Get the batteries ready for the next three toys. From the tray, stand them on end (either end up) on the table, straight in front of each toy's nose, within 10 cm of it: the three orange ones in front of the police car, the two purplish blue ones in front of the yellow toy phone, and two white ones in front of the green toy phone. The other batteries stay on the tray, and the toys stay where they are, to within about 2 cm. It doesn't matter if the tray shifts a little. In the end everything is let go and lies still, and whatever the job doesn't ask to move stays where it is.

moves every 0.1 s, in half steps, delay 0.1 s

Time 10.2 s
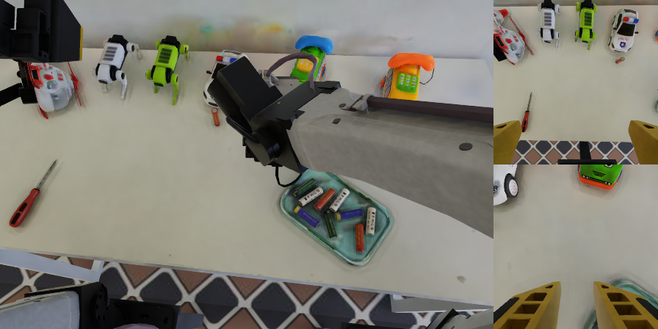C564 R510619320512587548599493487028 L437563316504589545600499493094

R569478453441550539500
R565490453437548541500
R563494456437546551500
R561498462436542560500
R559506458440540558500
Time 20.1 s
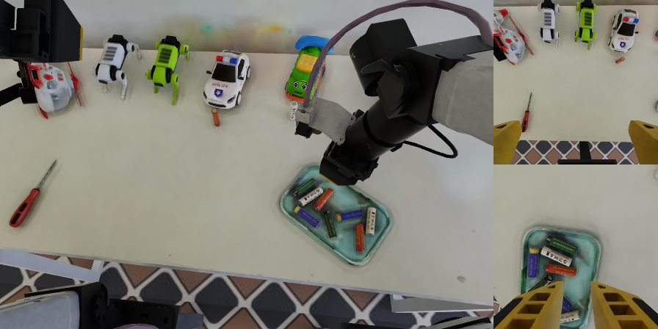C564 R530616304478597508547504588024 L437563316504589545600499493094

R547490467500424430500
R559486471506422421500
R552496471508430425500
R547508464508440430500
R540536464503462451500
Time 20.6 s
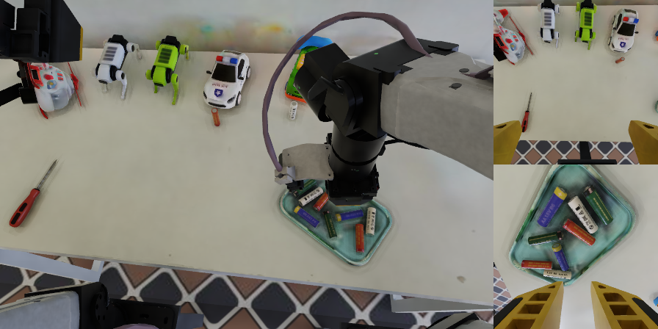C564 R534617294517598502499498600024 L437563316504589545600499493094

R532552471501480471500
R525536488501492484500
R519516491498496489500
R514504498499496492500
R511502498500496493500
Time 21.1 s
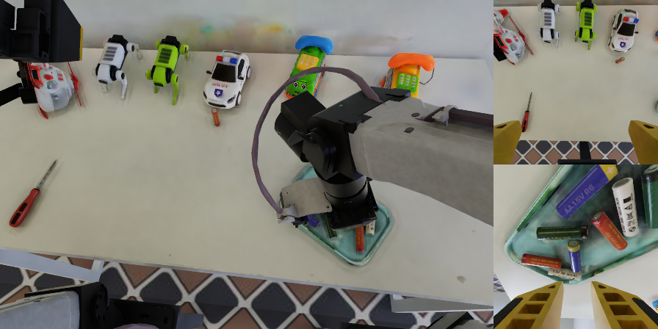C564 R538624289531595505486499599024 L437563316504589545600499493094

R511502498500498493500
R511502498500498493500
R508502499
R506502499
hold
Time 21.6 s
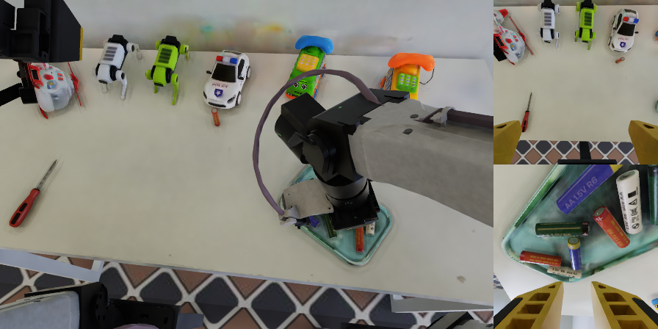C564 R539624289533594505486499599024 L437563316504589545600499493094

hold
hold
hold
R493520495
R487538494500502500500
R491544491
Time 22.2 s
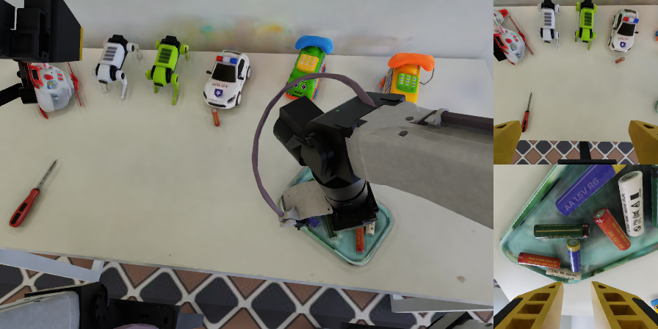C564 R538627289534594506484500599024 L437563316504589545600499493094

R495540494
R498530496502506501500
R498526499502506501500
R498518499
R498514499500504503500
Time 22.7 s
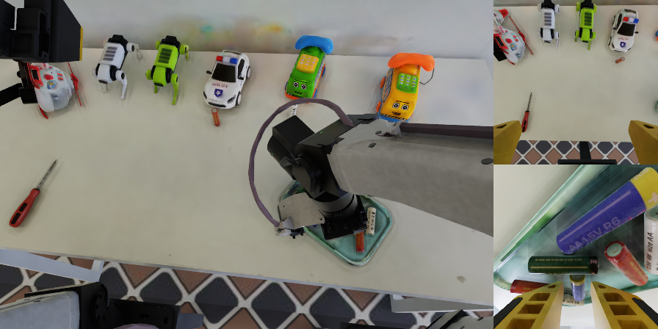C564 R538634288534594506484500599024 L437563316504589545600499493094

R498506499
hold
hold
hold
R497502500500504503477
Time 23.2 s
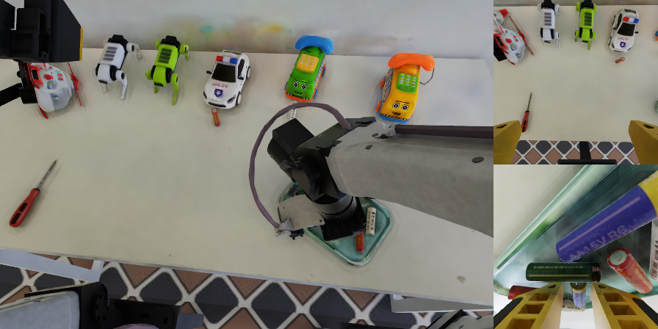C564 R538635288534594506484500599024 L437563316504589545600499493094

R497502500500504503477
R496494502500504503489
R497486505502502504489
R491474513507502505489
R485464521510502507490
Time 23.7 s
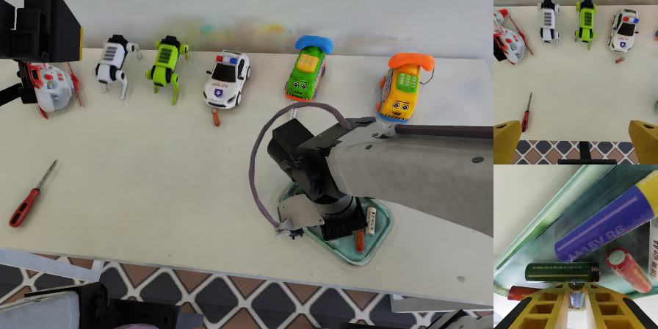C564 R538635288534594506484500599012 L437563316504589545600499493094

R498438528510504507490
R506416536511506508490
R517412549509522526490
R526420560507538542490
R525438562509546557490
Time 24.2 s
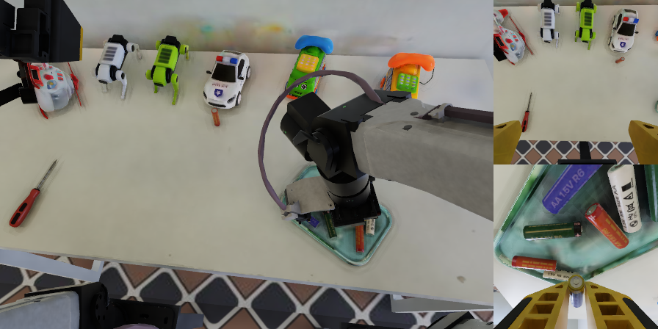C564 R541625292530595504494497600012 L437563316504589545600499493094

R516450557513548565490
R510464548515548569490
R508470545517550570490
R508470547524550570490
R509472550530552569490
